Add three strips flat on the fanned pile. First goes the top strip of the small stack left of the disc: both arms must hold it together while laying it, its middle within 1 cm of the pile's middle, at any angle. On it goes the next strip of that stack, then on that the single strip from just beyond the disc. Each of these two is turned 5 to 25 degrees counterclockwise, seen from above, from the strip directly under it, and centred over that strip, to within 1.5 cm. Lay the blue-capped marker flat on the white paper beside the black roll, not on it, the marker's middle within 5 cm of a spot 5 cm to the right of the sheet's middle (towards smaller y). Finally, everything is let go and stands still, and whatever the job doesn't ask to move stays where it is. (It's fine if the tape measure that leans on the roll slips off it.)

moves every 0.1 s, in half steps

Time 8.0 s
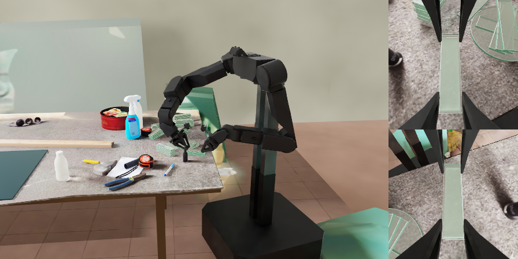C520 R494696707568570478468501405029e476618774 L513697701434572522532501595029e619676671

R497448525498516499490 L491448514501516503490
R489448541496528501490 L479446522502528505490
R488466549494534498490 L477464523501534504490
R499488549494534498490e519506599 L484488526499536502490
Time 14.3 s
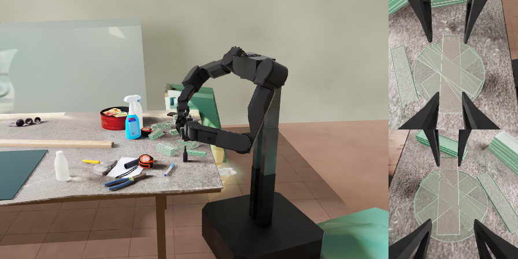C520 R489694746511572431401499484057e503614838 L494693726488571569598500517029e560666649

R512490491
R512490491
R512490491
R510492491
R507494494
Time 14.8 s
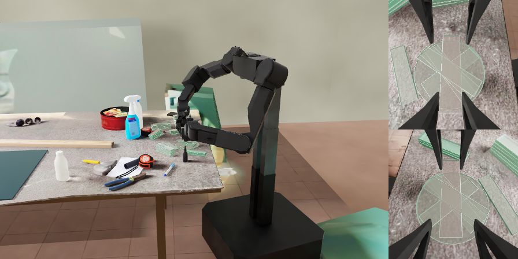C520 R490693745512571431401500483057e503614838 L494693726488571569598500517029e560666649

R503496497
R503496499
hold
hold
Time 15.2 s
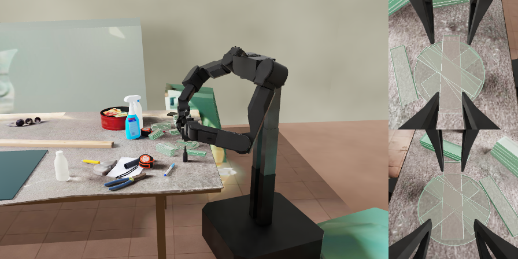C520 R490693745512571431401500483057e503614838 L494693726488571569598500517029e560666649

hold
R497500501500502500461
R498500499500502500461
R499500502500500500474
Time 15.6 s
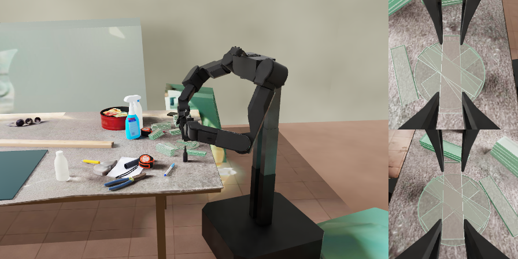C520 R490693745512571431401500483029e503614838 L494693725488571569598500517029e559666649

R499500502500500500490
R497500501500500500490
R497500501500500500490
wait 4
R497508503 L501508503
R497512503 L501514504
R499518504 L501520504
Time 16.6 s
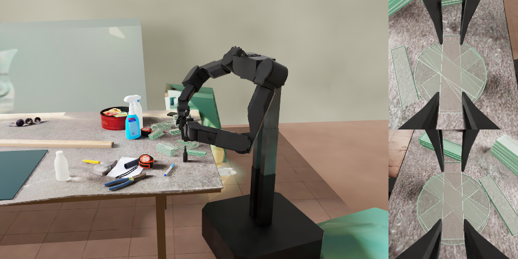C520 R490694746512571431401500483029e503615838 L493693726487571569598501517029e559666649

R501520503 L501522503
R502522501 L504522501
R502522501 L504524499
R504518499 L504520499
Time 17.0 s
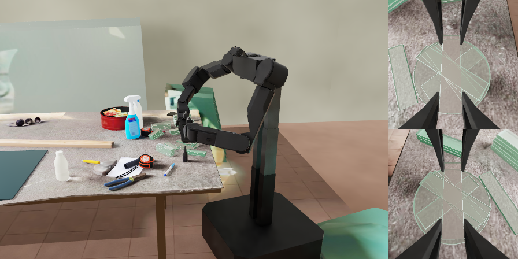C520 R489696746512571431401500483029e502616837 L492696726487571569599501517029e559666650

R504512499 L504512499
R504508499 L504508499
R504508499 L504508499
R504508499 L504508499
R504508499 L504508499
R504506499 L504506499
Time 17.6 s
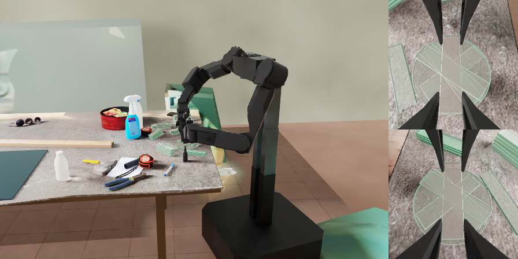C520 R489697746512571430401500483029e502616837 L493696726487571569599501517029e559666650

R504506499 L504506499
R504506499 L504506499
R504506499 L504506499
R504506499 L504506499
R504506499 L504506499
R504502499 L504502499
R504500499 L504500499
R504500499 L504500499
R503498499
R503498499500500500526 L504500499500500500527
R503498499500500500526 L504500499500500500527
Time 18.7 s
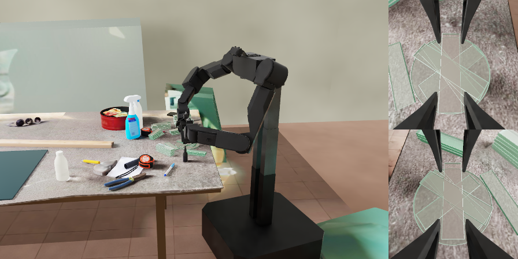C520 R490697746512571430401500483042e502616837 L494697727488571569599500517042e559667650

R503494499500500500520 L502492501502500501520
R501488498 L492484497
R498476499 L491472497
R499464497 L491460497
